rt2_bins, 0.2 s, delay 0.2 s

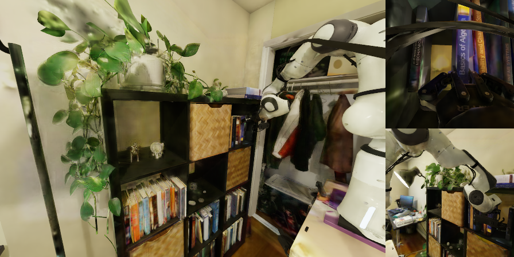R 661 -287 -189, 90 3 -43, -3 100 0, 26. Camera 66 683 -46, 77 -61 -19, -61 -79 2

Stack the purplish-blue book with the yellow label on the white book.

0 128 128 128 128 128 128 255
